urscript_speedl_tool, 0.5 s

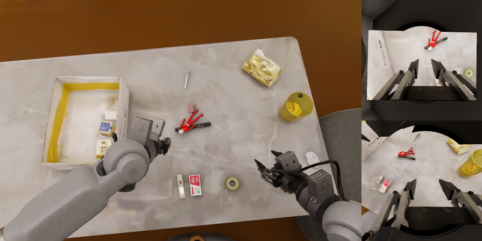R 258 801 121, -31 74 60, 90 2 44, 60. L -60 816 185, 21 90 39, 96 -10 -28, 35. Camera 955, 0 96 29, 100 0 0

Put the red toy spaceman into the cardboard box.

speedl(in_tool([0.004, 0.006, -0.002, 0.00, 0.00, 0.00]), a=5) # right
rq_move(96) # right
speedl(in_tool([0.049, 0.051, 0.093, -0.10, -0.15, 0.30]), a=5) # left
rq_move(165) # left
